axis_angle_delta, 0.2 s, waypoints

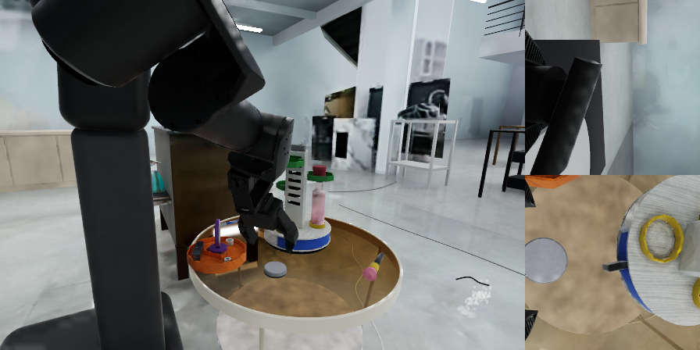R 289 -178 74, 37 26 -89, 60 -80 1, 86. L 216 932 428, 23 96 -17, 97 -23 0, 48. Camera -2 -698 377, 44 87 -21, 89 -45 1

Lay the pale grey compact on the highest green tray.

right position: 0.1 -0.3 -0.8; rotation: -0.31 0.95 0.00 1.4; gripper: 8.7
left position: 0.1 0.0 -0.1; rotation: -0.67 0.65 0.37 0.2; gripper: 3.2
